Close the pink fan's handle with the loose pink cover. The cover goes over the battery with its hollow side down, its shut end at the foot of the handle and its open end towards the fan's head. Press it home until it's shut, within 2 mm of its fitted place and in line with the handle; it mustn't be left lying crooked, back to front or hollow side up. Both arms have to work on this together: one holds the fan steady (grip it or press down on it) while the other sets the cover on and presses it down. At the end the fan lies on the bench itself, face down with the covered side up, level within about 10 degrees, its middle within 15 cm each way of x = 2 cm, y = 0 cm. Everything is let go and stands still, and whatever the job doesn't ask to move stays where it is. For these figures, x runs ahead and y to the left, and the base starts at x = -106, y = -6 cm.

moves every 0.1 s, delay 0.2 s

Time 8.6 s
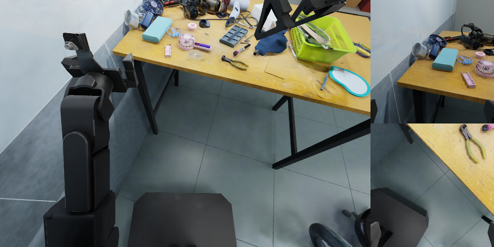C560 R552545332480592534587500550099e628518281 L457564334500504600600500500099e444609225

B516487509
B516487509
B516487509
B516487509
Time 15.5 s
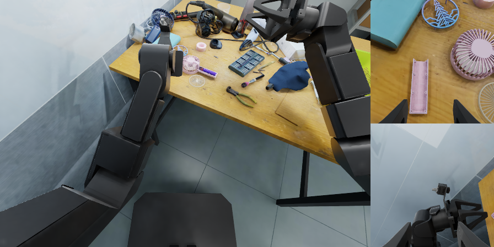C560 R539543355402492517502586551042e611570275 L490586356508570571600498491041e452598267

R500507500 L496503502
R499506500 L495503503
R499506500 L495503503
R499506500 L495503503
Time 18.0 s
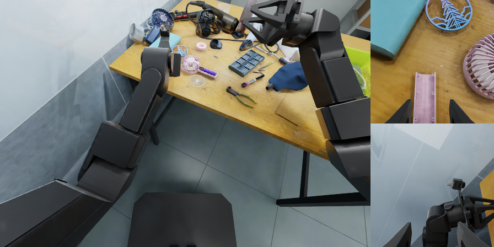C560 R540545355402491518501587550042e610572275 L487595365507570571600499491034e448596271

L502509506
L502505505
L503504505
L503504506
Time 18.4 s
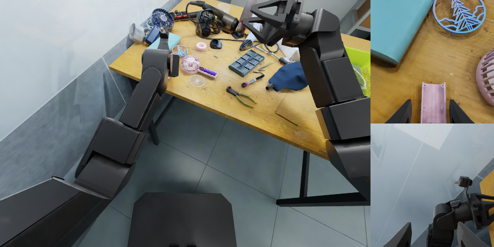C560 R540545355402490518501587550042e610572275 L487598367506571570600500492034e447595272

L504505506e498496506
L503504504e497496505
L501501502
L498501501
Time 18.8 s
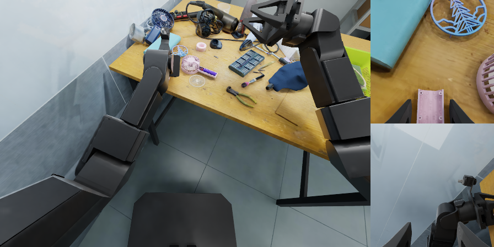C560 R540545355402490518501587550042e610572275 L488600369507571570600499491034e447594273

hold
hold
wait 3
L500500500500500500465
L500500500500500500465
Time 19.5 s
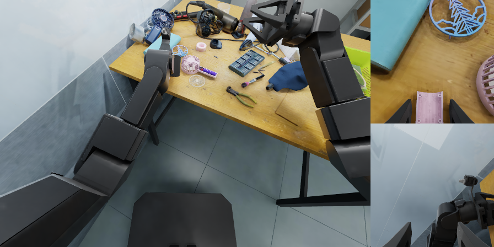C560 R540545355402490518501587550042e610572275 L488600369507571570600499491034e446594274

L500500500500500500479
L500500500500500500479
L500501500500500500479
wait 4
L503486500502501495490
L505470500503501490490
L505458500506500488490
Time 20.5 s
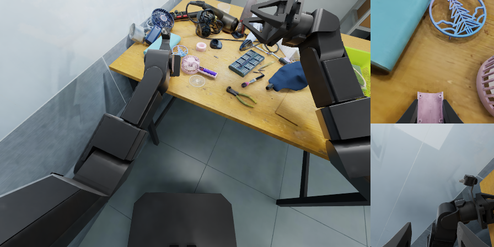C560 R540545355402490518501587550042e610572274 L489600369509571570599497490021e446594274

Re489510500 L503463502507500491490
Re487512500 L506466500507501488490
R498498500 L510465498507501483490
L510462498509500481490
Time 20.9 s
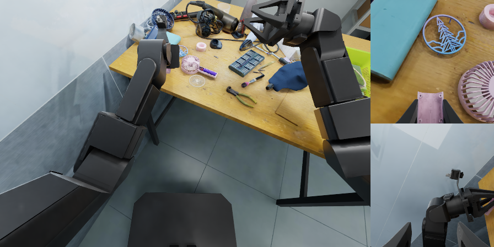C560 R540545355402490518501587550042e609573274 L490590369517566573598487489021e446593275

L515466496509501479490e508505494
L513470496509501480490e507505493
Re494505501 L509473495508501482490
Re493505501 L508475494507501480490
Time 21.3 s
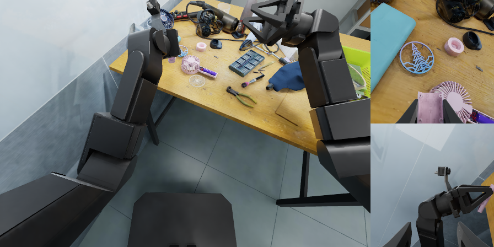C560 R540545355402489518500587549042e606575274 L494577370534551579591463484021e449594274

R499497500 L512474494508501480490
R492504497500499504500 L511474494507501480490e511506492
R488508496499499508500 L510475495507501480490e508505493
R481513495498498510500 L507475495508500483490
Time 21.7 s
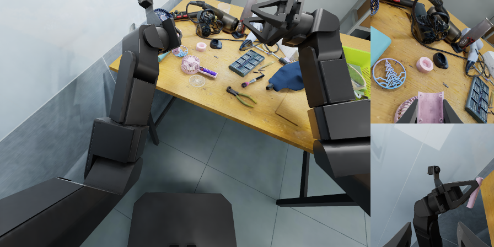C560 R540545355402490519500587550042e604577274 L498567370548532582578442477021e452596272

R481513495498498510500 L507477495507500481490
R478505499499499508500e471518500 L511475494507501480490
R476501504499500506500e470515504 L510476494506501480490e507503495
R478496505499500504500 L508476495506501480490e502502497
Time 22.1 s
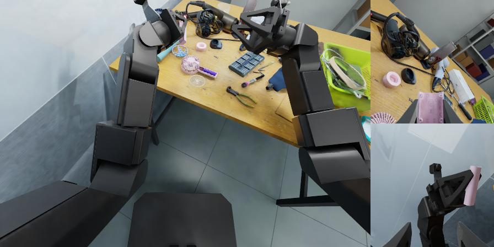C560 R533549353404479516490586549042e598583273 L501557369555510583561427469021e456597270

R484498506 L507478495508501485490
R493498504 L505487496504501491490
R492496504 L506492497502500490490e499501499
R490495504 L505488497504500487490e497501499
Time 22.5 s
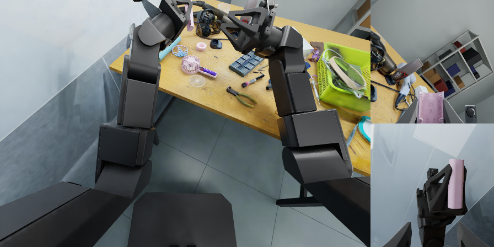C560 R526548354405475517486586548042e590586274 L505546368556487582540418459021e458598269

R489493504e488500507 L508492496503502492490
R493493504e490500507 L503497499501501495490
R494490504 L503497499501500494490e493499502
R497491505 L503495499502500493490e490499503
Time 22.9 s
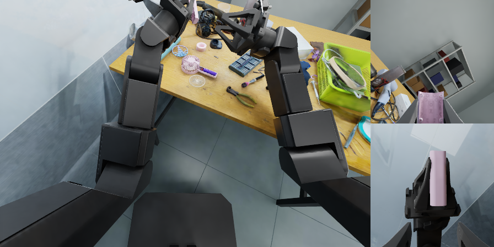C560 R522549354404476516486587547042e588587274 L506541368554476581527415456021e458597270

R496490505 L506498498502501497490
R495490505 L503497499501501495490
R494490505 L504495499502501494490e495498503
R494491505 L503494499502500494490e492498504
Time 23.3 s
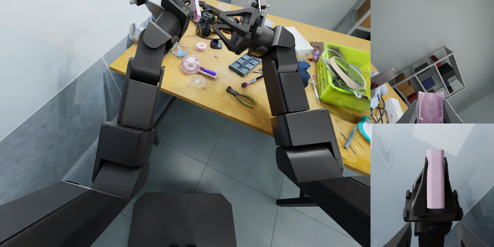C560 R521549354405475517486587547042e587587275 L507540367552469580520413454021e456597270

R496491504 L506497499
R498492504 L502497500
R499493504 L501498499
R499493504
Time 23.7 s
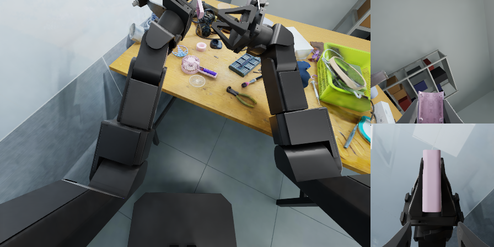C560 R520548355405475517486587547042e586587276 L508538367550465579514413453021e455597271

R499493504
R499493504
R499493504
R499495503
R499498502
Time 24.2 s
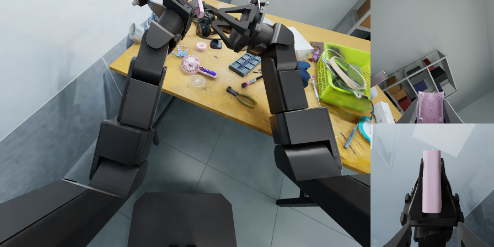C560 R520547355405475517486587548042e586587276 L508538367550465579514413453021e455597271

hold
hold
hold
hold
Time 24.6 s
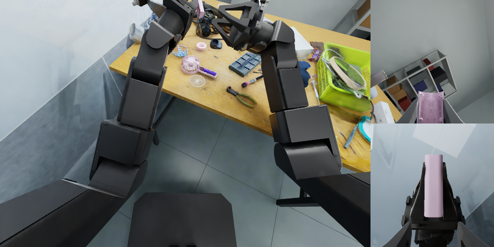C560 R520546356405475517486586548042e585586278 L508538367550465579514413453022e455597271

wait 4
R492496505500500501494
R486492510499500501494
R483491510
R488493508
R493498507
R493499505
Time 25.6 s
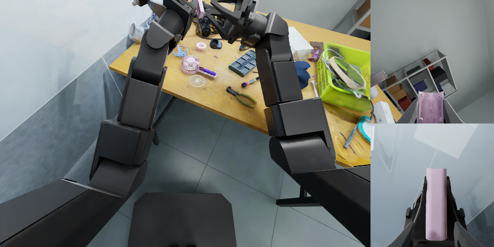C560 R515543359405474517485586548036e582584281 L508538367550465579514413453021e455597271

R493499502
R492499500
R493499501
R495499501
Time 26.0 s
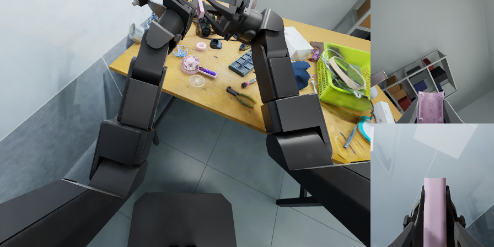C560 R512542361405474517485587548036e580583283 L508538367550465579514413453022e455597271

R496498501
R496499501
R497500500
hold
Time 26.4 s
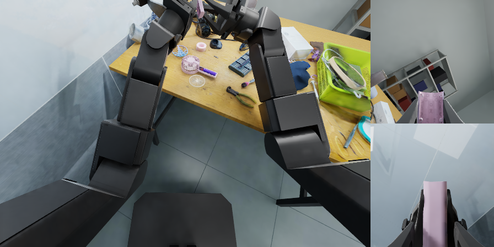C560 R510541361405474517485587548036e579583284 L508538367550465579514413453022e455597271

hold
hold
R500501500500499500464
R500501500500499500464
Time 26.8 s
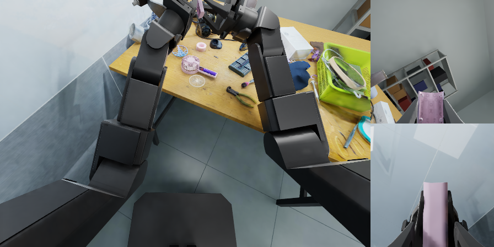C560 R509541361405474517485587548036e579583284 L508538367550465579514413453022e455597271

R500500501499500500479
R500500500499500500479
R500500499500500500479
R500500499
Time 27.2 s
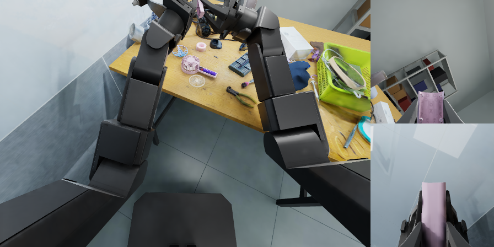C560 R509542361405474517485587547022e579583284 L508538367550465579515413453022e455597271

R500499499
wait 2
L501500500500500499517
L500500500500500499517
L500501501500500500515
L499501501
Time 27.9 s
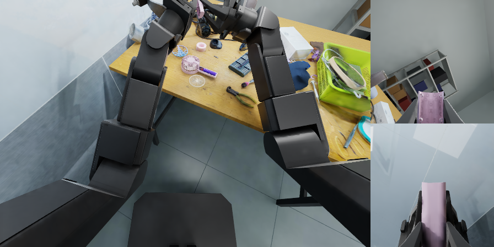C560 R509542361405474517485587547022e579583284 L508538367550465579514413452035e455597271

L499502501
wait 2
L492506489
L485512477
L484512476
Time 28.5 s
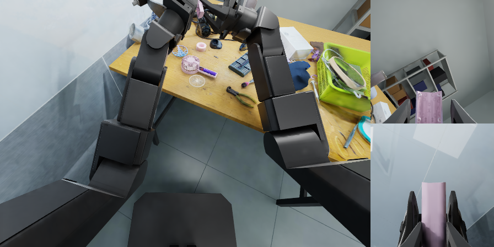C560 R509542361405474517485587547022e579583284 L508537367550465579514413452037e454597270

R506507499503499493490 L485515484499500505500e471505485
R512514498506498486490 L488514488500501510500e466500493
R517515499508499483490 L492514493500501514500
R521514501508500483490 L498512499499501514500
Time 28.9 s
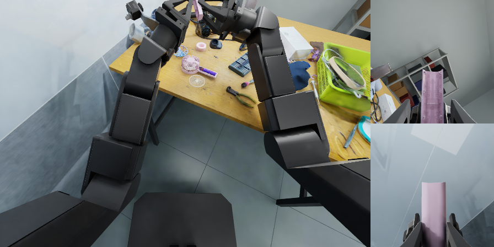C560 R509543360403479514489587549022e580582284 L503543359552467579517413453037e449600264

R517516499507498483490 L502512501499502515500
R517517499507498483490 L498513503500501515500
R518516500508499483490 L498508504501501515500
R519517501507499483490 L499512505499501515500
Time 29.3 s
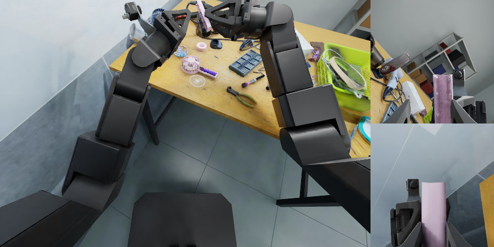C560 R515550358401505509509579560022e590576286 L502550359560481578534418454037e439598265

R519517500507499483490e528479502 L498513505499500515500
R518516500507499483490e529476502 L498513505499500516500
R521518499507499482490 L499513505499501516500
R518515498508499483490 L498511506500501515500
